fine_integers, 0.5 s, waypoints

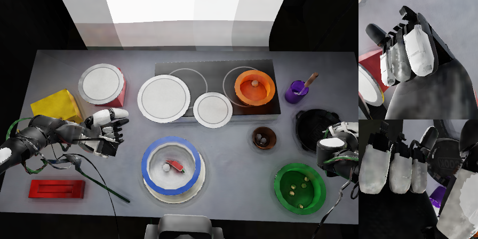R 329 -463 79, -6 5 -100, -69 72 8, 34, tips 44 102 67, 46 41 73, 26 75 5, 39 74 -10, 51 73 -28. L 445 189 113, 72 -67 -16, -12 11 -99, 25, tips 19 -97 76, 19 -46 77, 18 -73 13, 35 -73 3, 51 -72 -7. Camera 150 -8 870, 36 4 -93, 2 -100 -4
32922,-46295,7947,11556,-28786,-1027,3444,4357,10218,6727,4648,4115,7322,2567,7459,493,3914,7418,-978,5146,7299,-2791,44544,18917,11324,-8254,18915,-16073,2482,1920,-9694,7627,1931,-4586,7730,1757,-7298,1330,3463,-7261,278,5125,-7167,-715

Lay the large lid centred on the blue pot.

27068,-38909,11484,8631,-29459,-2888,4289,4348,10310,6745,4648,4019,7348,2567,7459,493,3913,7418,-978,5143,7298,-2793,45748,16054,7490,-7327,19757,-16847,2842,1927,-9618,7618,1931,-4599,7725,1752,-7298,1323,3463,-7261,278,5125,-7167,-715
